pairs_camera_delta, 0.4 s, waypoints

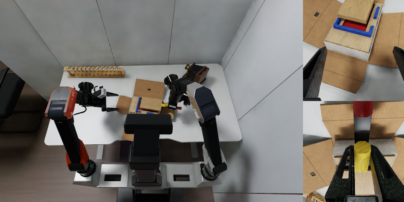R 109 29 1010, -17 44 88, -18 86 -47, 17. L -198 6 965, 93 4 36, 14 87 -48, 84. Camera 986, -1 -48 -88

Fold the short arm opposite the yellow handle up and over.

R: position x=-3 y=+1 z=-2 rotation rx=+0.0 ry=-0.5 rz=-0.3 grip=-17 | L: rotation rx=+0.2 ry=+0.0 rz=+0.0 grip=+1
